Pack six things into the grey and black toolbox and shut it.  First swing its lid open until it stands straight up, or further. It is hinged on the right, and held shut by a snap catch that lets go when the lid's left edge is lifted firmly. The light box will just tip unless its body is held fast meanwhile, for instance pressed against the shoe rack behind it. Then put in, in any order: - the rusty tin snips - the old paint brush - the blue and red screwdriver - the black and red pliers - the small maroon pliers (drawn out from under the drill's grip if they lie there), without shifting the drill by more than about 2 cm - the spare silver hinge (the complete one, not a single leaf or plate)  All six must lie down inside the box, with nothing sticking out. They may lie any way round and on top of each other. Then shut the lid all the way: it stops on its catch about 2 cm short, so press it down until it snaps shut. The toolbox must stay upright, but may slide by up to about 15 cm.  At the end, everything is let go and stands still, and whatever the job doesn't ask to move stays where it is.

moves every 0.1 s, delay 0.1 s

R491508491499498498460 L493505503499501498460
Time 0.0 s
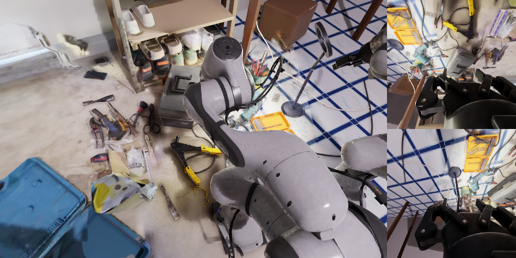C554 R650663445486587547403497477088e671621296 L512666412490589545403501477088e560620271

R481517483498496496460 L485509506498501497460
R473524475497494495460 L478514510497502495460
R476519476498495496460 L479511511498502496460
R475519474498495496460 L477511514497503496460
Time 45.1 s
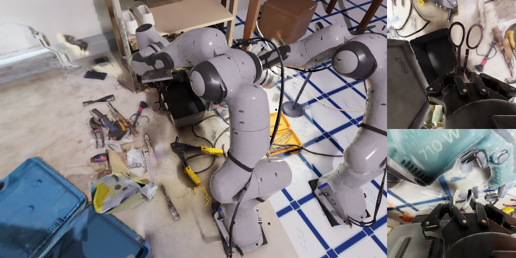C554 R551752475459591492518499402054e631619409 L461723470511599500401511489032e524616382

R499498500 L494497498498499504490
R499498500 L494497499498498503490
R499497500 L494497499499498503490
R499497500 L494497499499498503490
R499497500 L494497499499498503490
R499497500 L494497499499498503490
R499498500 L494497499499498503490
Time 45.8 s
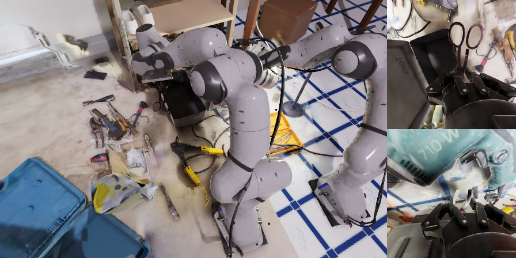C554 R551752474459591491518499402054e631619408 L462723470511599499401511489032e524616381

R500498500 L494497500499499503490
L495498500
L497499501
L498500502
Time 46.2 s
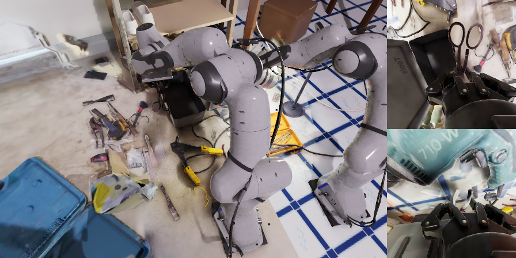C554 R551751474458591491518499402054e631619408 L461722469509600499401509488032e524616381

L498501502
L498501502
L489503514500497502490
L480506525500494503490
L475508532500493503490
L488511539499492504490
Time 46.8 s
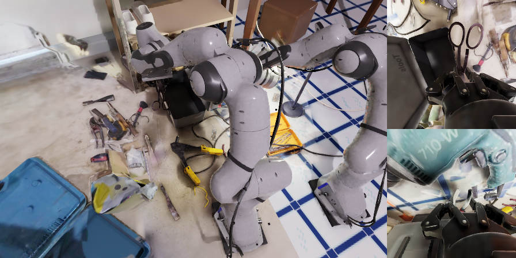C554 R551751474458591492518499402054e631618408 L459722471508600499401508485032e524617382

L504513543498490503490
L518513545498490503490
L527512545498490503490
L531512543499491503490
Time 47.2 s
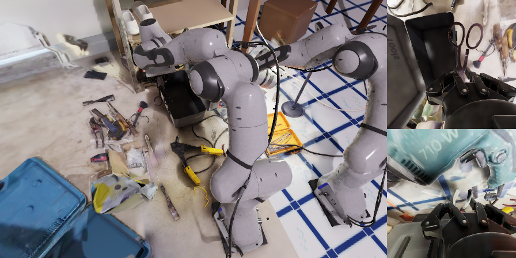C554 R551751474458591492518500402054e631618408 L460724481505600500403504475032e524622387

L531511539499491503490
L527521534499493503490
L522531531499494503490
L514532525499495502490
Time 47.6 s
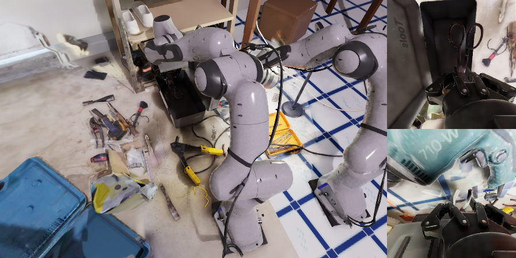C554 R551751474458591492518500402054e631618408 L471726490503600499406502466032e528625391

L505541520500497502490
L499547516
L496539513
L497542512
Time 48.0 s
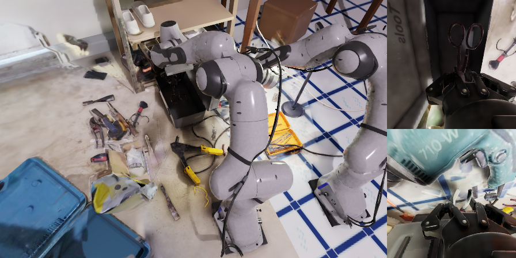C554 R551751474458591492518500402054e631618408 L475736493501600498407500464032e529630395

L498545512
L498537512
L498536511
L498533511
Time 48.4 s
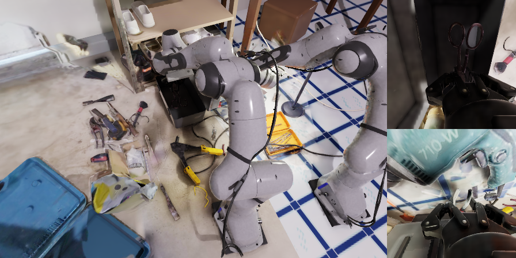C554 R551751474458591492518500402054e631618408 L475746493500600497407499464032e529634398

L498530511
L499529512
L499523512
L499518512503499498490
